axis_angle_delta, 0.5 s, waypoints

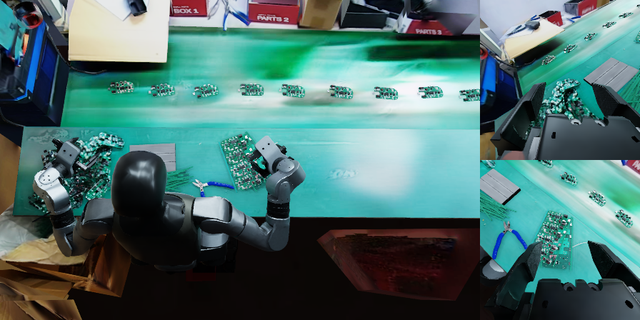R 204 -271 138, 55 41 -73, 65 -76 6, 70. L 228 245 149, 77 -40 -50, -55 -81 -20, 72. Camera -197 -206 1360, 30 0 -95, -1 -100 0

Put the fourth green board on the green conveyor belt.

right position: -2.6 0.3 -4.1; rotation: -0.50 0.22 0.83 23.0; gripper: 5.9
left position: 0.3 -4.8 -0.9; rotation: 0.37 -0.63 -0.68 25.7; gripper: 6.0
